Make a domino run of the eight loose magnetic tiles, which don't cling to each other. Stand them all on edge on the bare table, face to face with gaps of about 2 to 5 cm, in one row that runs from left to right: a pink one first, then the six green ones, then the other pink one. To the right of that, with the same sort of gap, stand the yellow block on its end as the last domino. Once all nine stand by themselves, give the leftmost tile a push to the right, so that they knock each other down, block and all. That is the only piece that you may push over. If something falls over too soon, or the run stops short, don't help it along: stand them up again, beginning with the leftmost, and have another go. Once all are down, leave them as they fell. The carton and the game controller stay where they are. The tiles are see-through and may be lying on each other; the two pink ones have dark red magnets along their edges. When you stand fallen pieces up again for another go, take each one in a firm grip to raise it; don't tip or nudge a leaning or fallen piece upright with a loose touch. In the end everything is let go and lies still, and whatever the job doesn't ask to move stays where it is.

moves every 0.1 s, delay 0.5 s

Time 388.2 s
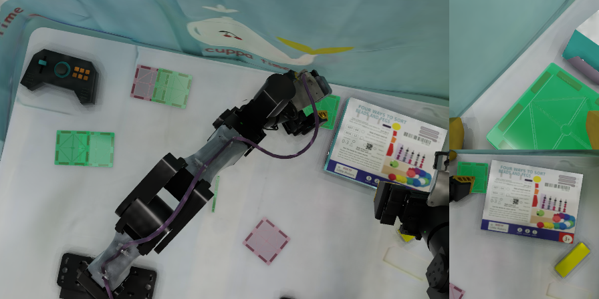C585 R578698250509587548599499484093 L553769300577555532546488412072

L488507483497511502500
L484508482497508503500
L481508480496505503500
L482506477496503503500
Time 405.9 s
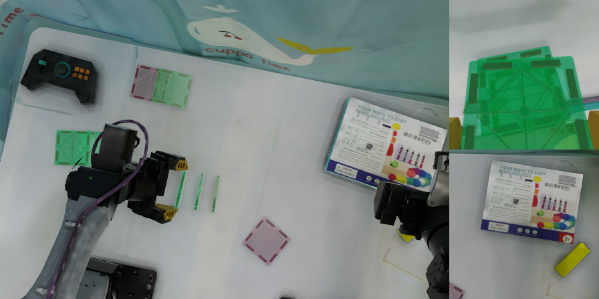C585 R578698250509587548599499484093 L482754252562579495523489597074

L497498497
L497498497498498501490
L497498497498498501490
L497498497498498501490
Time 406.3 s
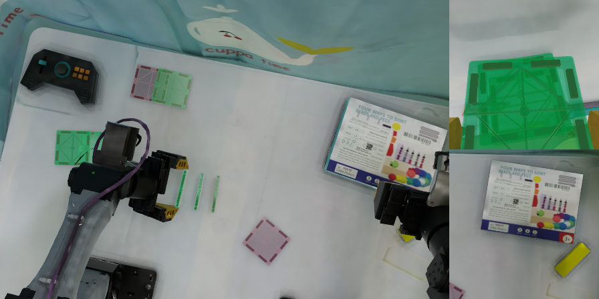C585 R578698250509587548599499484093 L482755253562579494522490597074

L497498497498497501490
L497498497498497501490
L497498497
L497498497
L497498497
L497498497
L497498497
L497498497
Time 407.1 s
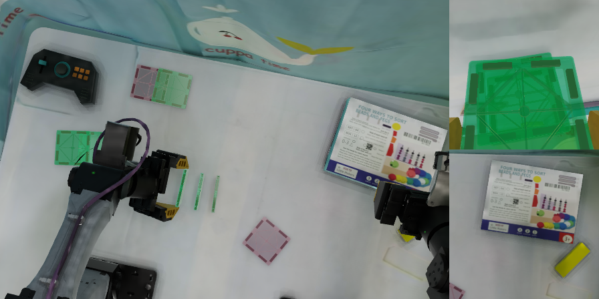C585 R578698250509587548599499484093 L482755253562578494521491597074

L497498497
L498498497
L498498498
L498498498
L498499498
L498498498
